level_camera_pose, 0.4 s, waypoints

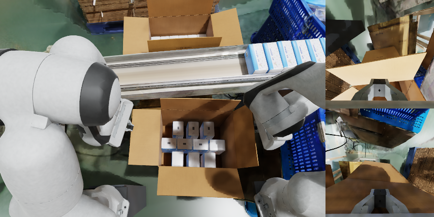R 350 866 228, -27 96 -10, 12 -7 -99, 0. L -168 911 248, 57 81 -14, 25 -1 97, 0. Camera 906, -3 94 35, 100 3 0
R587716307473596490512493401000 L458728312557581486525499597000

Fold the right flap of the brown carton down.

R574714304496599484529486405000 L449738313561579497505500600000
